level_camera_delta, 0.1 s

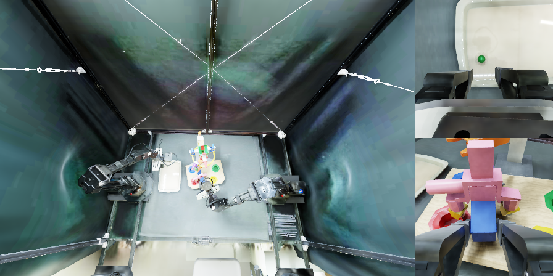R -4 1179 253, -36 48 80, 92 2 40, 26. L -280 1177 372, 26 96 -2, -2 -2 -100, 28. Camera 1240, 2 90 44, 100 -2 0

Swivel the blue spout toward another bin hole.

R510500501499493500474 L500500500500500500501
